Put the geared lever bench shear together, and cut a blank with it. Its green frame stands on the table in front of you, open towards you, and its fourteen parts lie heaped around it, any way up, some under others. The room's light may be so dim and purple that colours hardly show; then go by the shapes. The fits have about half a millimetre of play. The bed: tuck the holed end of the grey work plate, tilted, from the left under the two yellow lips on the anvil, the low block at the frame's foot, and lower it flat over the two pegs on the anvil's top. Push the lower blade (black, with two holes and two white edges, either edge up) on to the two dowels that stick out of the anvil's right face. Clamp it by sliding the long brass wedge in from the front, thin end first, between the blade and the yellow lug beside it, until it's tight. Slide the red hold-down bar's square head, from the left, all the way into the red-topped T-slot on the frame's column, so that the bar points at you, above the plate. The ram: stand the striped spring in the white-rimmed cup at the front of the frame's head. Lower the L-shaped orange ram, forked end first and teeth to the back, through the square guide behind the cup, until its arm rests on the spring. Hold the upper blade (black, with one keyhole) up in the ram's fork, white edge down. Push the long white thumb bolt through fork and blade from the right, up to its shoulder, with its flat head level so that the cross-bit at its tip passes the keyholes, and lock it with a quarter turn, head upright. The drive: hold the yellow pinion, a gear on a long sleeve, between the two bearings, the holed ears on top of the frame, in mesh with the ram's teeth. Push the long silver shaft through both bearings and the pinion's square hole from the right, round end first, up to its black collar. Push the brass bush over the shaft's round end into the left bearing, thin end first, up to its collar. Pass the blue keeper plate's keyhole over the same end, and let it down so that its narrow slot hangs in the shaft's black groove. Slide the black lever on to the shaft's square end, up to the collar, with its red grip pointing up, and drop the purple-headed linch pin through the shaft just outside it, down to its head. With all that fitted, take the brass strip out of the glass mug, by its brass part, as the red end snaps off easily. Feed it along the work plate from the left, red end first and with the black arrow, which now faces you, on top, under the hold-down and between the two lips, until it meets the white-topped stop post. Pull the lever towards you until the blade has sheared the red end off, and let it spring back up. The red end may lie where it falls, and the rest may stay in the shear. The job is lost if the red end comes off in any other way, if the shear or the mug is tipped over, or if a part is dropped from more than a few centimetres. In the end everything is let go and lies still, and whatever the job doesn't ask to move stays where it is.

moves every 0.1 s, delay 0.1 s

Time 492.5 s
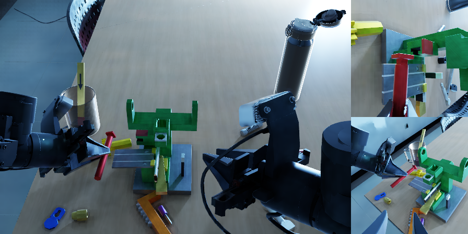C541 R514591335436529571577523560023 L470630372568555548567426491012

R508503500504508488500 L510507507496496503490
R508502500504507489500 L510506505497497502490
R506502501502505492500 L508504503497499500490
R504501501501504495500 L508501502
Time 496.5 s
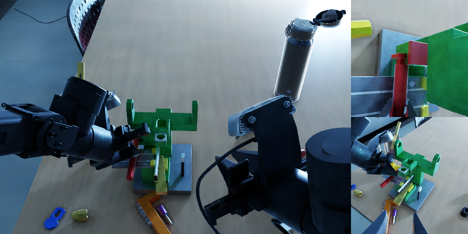C541 R518592335452535581587504550023 L481634375545574551587451495012

hold
L502500499
L505499499
L506499499500500499490
L509499499
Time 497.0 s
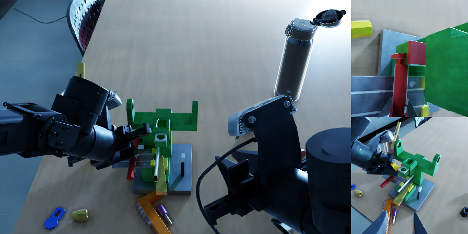C541 R518592335452535581587504550023 L482633375543574551588452496012

L511498499501502497490
L510498499501502497490
L508498499500502497490
L507498499500502497490
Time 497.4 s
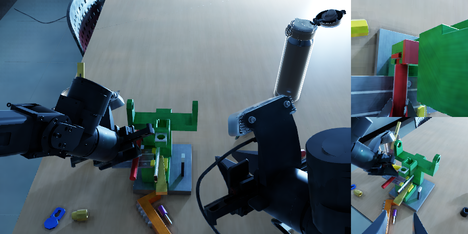C541 R518592335452535581587504550023 L483633375543574551587452495012

L507498499500502497490
L506498499500502497490
L506498499500501497490
L505498499
L504498499
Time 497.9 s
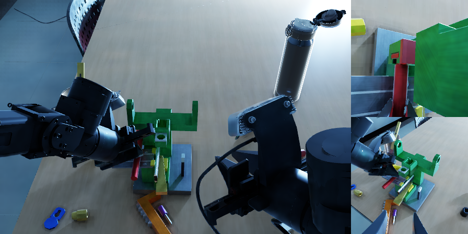C541 R518592335452535581587504550023 L483633375544574551587451496012

L504498500
L503499500
L502499499
L502499500
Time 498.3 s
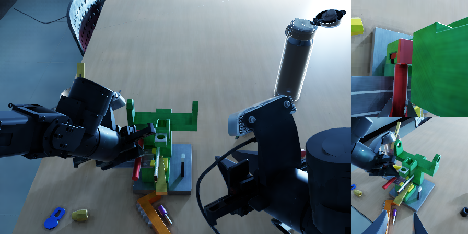C541 R518592335452535581587504550023 L484633375545573551586450495012

L502499500
L502499500
L502499500
L502499500
L502499500
L502499500
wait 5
L500500500
hold
hold
hold
L498501500500500500490
L496502501499499501490
L496502501
L496502500
L496502500499500501514
L496502500499500501509
L495502501499499501506
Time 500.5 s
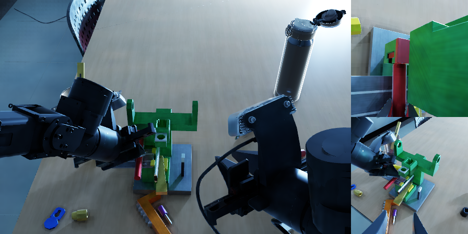C541 R518592335452535581587504550023 L485633374548572550585448493022

L492504502499497503500
L492504501499497503500
L492504501499497503500
R508507509497505502500 L490497497499497502500
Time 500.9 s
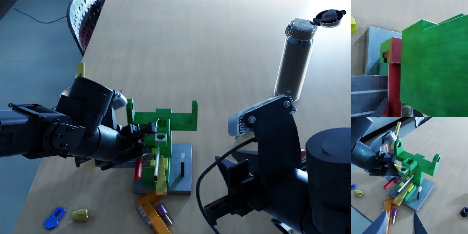C541 R518592335452535581587504550023 L485633374547573550586449494021

R516513519495510504500 L487490494
R521518527493514506500 L484484490502499501500
R520519528493514507500 L483483488503500501500
R515515523494512506500 L486488489
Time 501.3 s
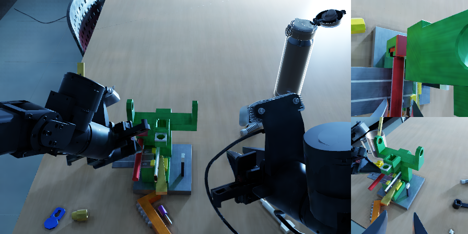C541 R525598343463539584593511535023 L481628371547572552586449493021

R514515523494512507500 L486490490507504501500
R516517527493514507500 L483492490511507502500
R514513524495513506500 L486491494512507501500
R514512525495514506500 L487488496514507501500
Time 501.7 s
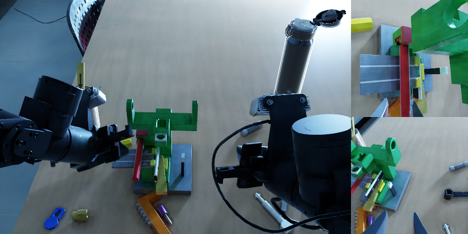C541 R530605351473545585596520520023 L476624368550567555585450483021

R515513528494515507500 L486488493515509501500
R514512524495513506500 L487490495513507501500
R513513524495513506500 L487489495514508501500
R512514528494515507500 L486489493516509501500
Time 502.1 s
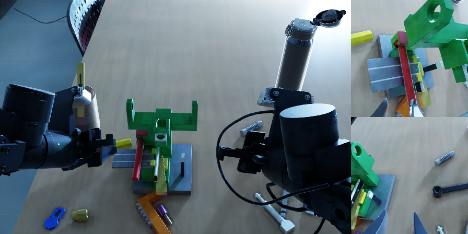C541 R534610360483550585596527503023 L472620365556558559583454467021

R511513523495513506500 L488490494513507501500
R512514523495514506500 L488489495514508501500
R512516527494516506500 L486489492516509501500
R511514522494513505500 L488491494513507500500
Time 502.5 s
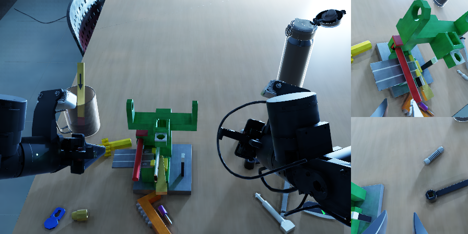C541 R537616370493556583593534485023 L467617362562548562578461451021

R511516521493514505500 L488489494514508500500
R511518526493516506500 L486488492515509501500
R509517520494513505500 L488490493513507501500
R509518520493514505500 L489490492514508501500
